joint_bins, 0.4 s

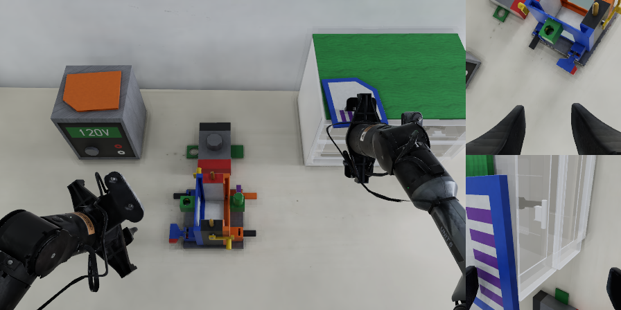R joints 11 92 -74 -9 40 105, 425 -232 230, 60 1 -80, -80 -1 -60, 99. L joints -27 60 -55 1 61 32, 227 192 256, 44 -19 -87, -78 -57 -27, 36. Camera 4 4 865, 51 0 -86, 1 -100 0

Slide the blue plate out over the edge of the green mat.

124 134 127 129 115 124 254 128 128 128 128 128 128 93
